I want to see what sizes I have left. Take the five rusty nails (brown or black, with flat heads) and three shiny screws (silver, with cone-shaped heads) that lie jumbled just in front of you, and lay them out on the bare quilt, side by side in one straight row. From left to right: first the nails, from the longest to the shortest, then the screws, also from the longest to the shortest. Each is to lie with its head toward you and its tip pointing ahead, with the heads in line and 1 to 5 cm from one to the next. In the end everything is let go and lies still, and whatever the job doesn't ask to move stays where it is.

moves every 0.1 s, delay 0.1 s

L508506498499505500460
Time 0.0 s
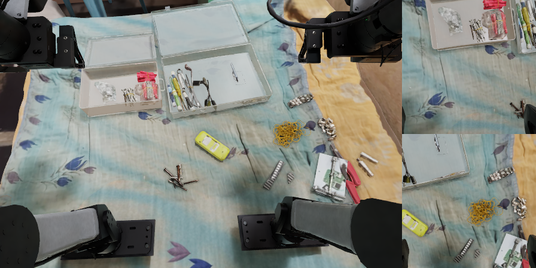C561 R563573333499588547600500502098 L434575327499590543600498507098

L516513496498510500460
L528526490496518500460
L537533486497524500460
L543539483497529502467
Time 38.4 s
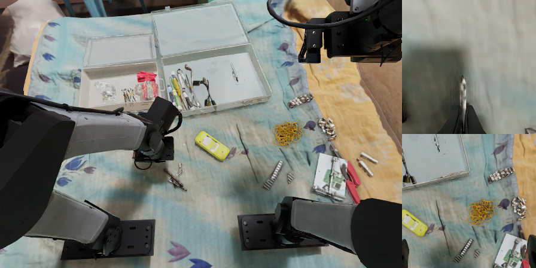C561 R563573333499588547600500502098 L472656318499597523600500506006

L501499505
L500499504
L500499503
L501499503
L500499503
L500499503
L500499503
L500499503
L500499503
L500499503
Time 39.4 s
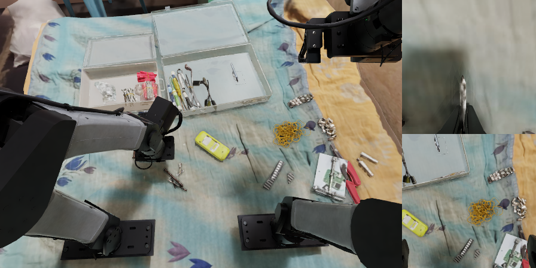C561 R563573333499588547600500502098 L472656318499597524600500506006

L500499503
L500499503
L500499503502501500514
L500499502502501500513
L500499502501501501510
L500499502
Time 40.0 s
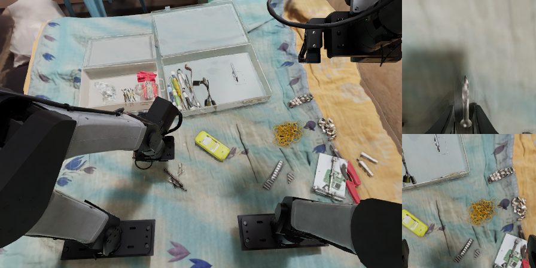C561 R563573333499588547600500502098 L472657318499597524600499506017

L500499502
L500499503
L500490505502500500500
L501481506
L501471505
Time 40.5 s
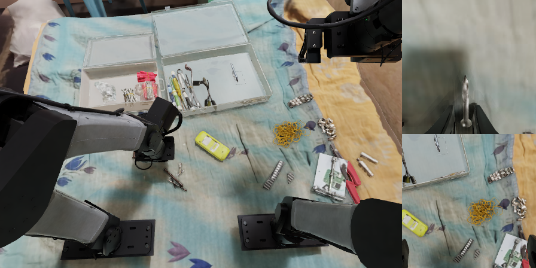C561 R563573333499588547600500502098 L472656318499597523600500506017

L502463506
L502463502501509500500
L501468495498517500500
L502480488494532501500
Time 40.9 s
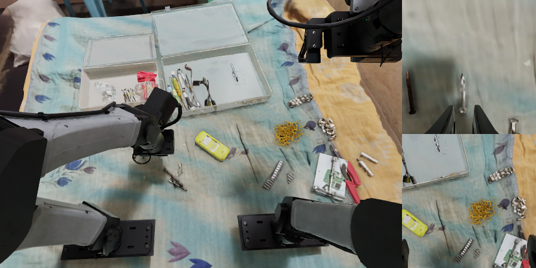C561 R563573333499588547600500502098 L473647319501597525600499500017

L504488485493544502500
L507492484493558502500
L511492484493567502500
L514490485495573502500
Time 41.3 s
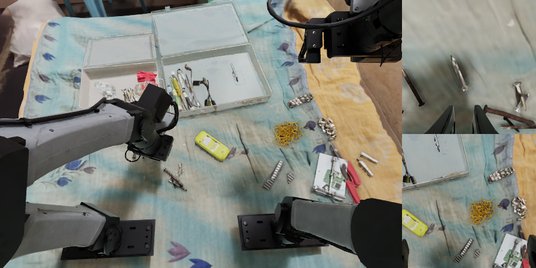C561 R563573333499588547600500502098 L473646314507599515590500456017

L516491484495577502500
L512494483495578505500
L508496483496578508500
L508495483498578508500
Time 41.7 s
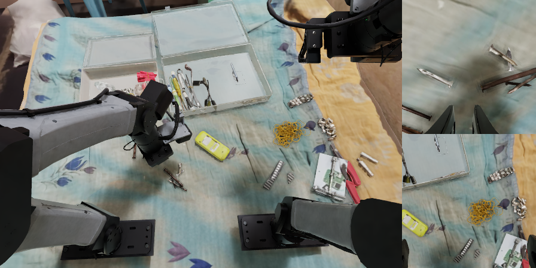C561 R563573333499588547600500502098 L476645311508600504539500408017

L508495484499578508500
L507495486500573508500
L506495488501569507500
L504495491501555506500
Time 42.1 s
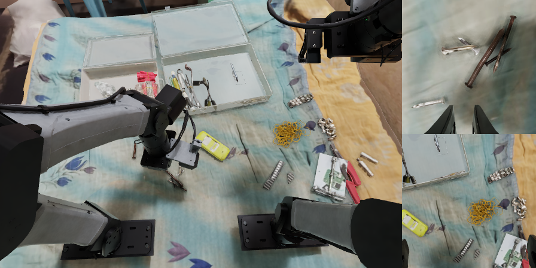C561 R563573333499588547600500502098 L479645307503600500476501403017

L502494493501544504500
L501495496501530503500
L501496498501520502500
L501503498501512501500
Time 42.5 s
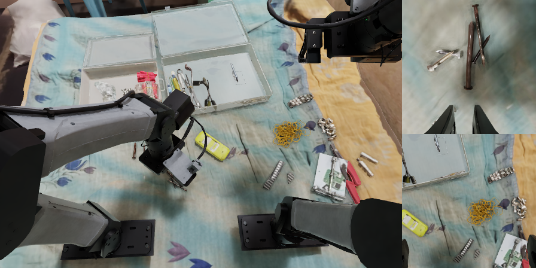C561 R563573333499588547600500502098 L480645306499600501437500422017

L501511499500507500500
L501515498499505500500
L500515497499503500500
L501510497499501499500
